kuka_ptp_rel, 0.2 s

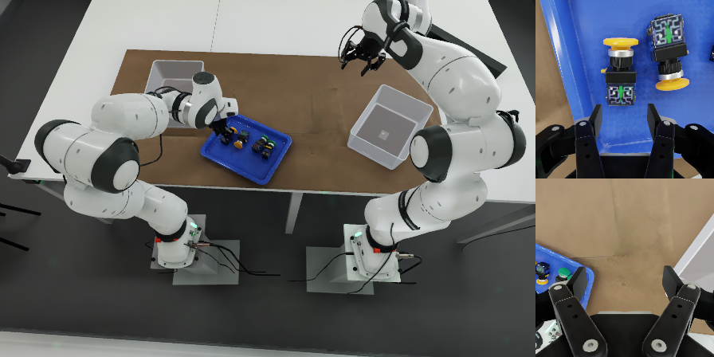R joints 3 -8 5 -109 16 105 11, 525 -261 299, 3 27 -96, -11 -96 -27, 78. L joints -24 -18 -4 -153 -3 137 11, 368 240 64, 1 -2 -100, -56 -83 1, 52. Camera -301 4 1078, 43 3 -90, 5 -100 -1

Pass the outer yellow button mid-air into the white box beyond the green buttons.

R: GRIP(77.5)
L: PTP_REL {A1 0.02, A2 1.37, A3 -0.11, A4 -0.43, A5 0.01, A6 1.79, A7 -0.04}
L: GRIP(52.5)
